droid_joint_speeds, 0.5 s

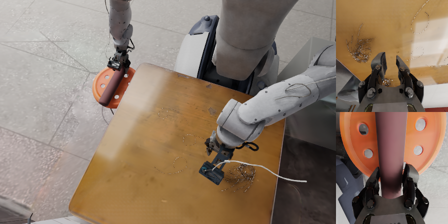R joints -69 -37 -44 -43 28 -15 -31, 129 -543 -219, 43 0 -90, -1 -100 0, 60. L joints 41 -84 -29 -61 41 29 -74, 502 47 74, 20 -5 -98, -23 -97 0, 25. Camera 698 -52 816, -37 -13 -92, -34 94 0

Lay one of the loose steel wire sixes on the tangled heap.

[0.00, 0.00, 0.00, 0.00, 0.00, 0.00, 0.00, 0.85, -0.12, -0.19, 0.27, 0.03, -0.19, 0.19, -0.20, 0.81]
